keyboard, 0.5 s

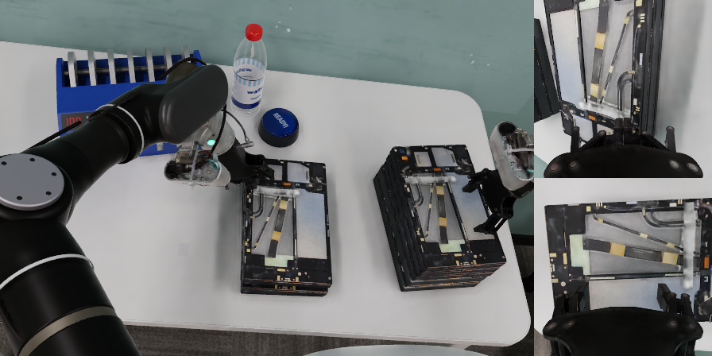R 468 774 454, -21 98 1, -9 -2 100, 70. L 86 828 504, 49 87 -2, -87 49 0, 1. Camera 932, 11 84 53, 99 -13 0

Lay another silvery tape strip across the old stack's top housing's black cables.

R> a71 s11 e2 L> a5 f5 j6 z15
